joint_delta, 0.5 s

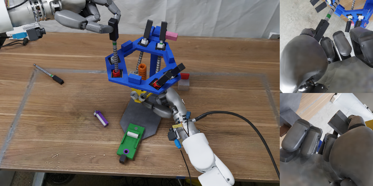R joints -64 -20 -22 -101 -9 12 -6, 526 21 167, 27 95 -17, -96 27 0, 31, tips -31 -146 235, -29 -189 237, -7 -141 131, 15 -145 126, 32 -144 124. L joints 22 67 17 -112 -44 2 -41, 481 93 485, -29 -82 -50, 94 -33 0, 15, tips -46 149 235, -45 171 235, -18 134 146, 1 139 144, 16 150 121. Camera 2 10 853, 61 3 -79, 5 -100 1

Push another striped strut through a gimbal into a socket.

R500500500500500500500469t500500500i500501500r500500500l500500500 L607488484539504384528485i500500500
